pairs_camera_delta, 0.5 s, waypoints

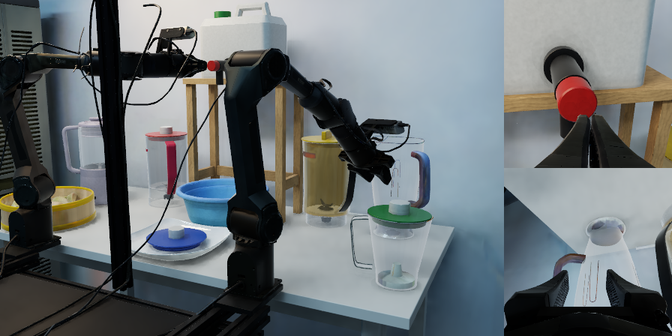R 297 21 1214, 56 63 54, -62 -12 78, 43. L -129 -263 1317, 66 -15 74, 75 11 -65, 0. Camera 421, -1 -98 -18

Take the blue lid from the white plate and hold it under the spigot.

R: position x=-110 y=+27 z=+33 rotation rx=+4.2 ry=-14.8 rz=+3.4 grip=+1 | L: position x=+0 y=+0 z=+0
